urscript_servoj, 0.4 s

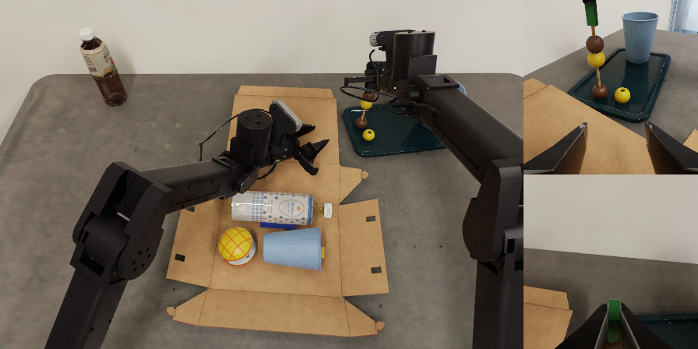R joints 6 130 113 -13 0 0, 650 -232 171, 84 9 -54, 10 -99 0, 8. L joints -32 141 99 27 24 8, 533 -108 99, 53 -81 -26, -84 -55 0, 43. Camera 1 -4 718, 57 2 -82, 1 -100 -1
servoj([0.1114, 2.2611, 1.9667, -0.2241, 0.0029, 0.0005]) # right
rq_move(233) # right
servoj([-0.5540, 2.4606, 1.7288, 0.4737, 0.4151, 0.1334]) # left
rq_move(130) # left

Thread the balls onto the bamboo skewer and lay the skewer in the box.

servoj([0.1089, 2.2637, 1.9422, -0.1966, -0.0003, 0.0001]) # right
rq_move(255) # right
rq_move(129) # left
